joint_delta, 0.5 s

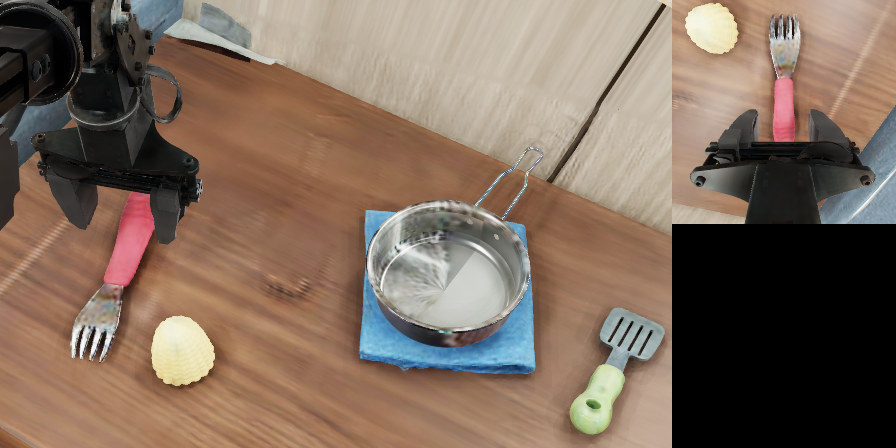R joints 24 27 0 0 61 4, 348 154 39, 0 2 -100, -32 95 1, 45. Camera 35 -181 579, 54 31 -78, 50 -86 0

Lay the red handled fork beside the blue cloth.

R501524513500466491501
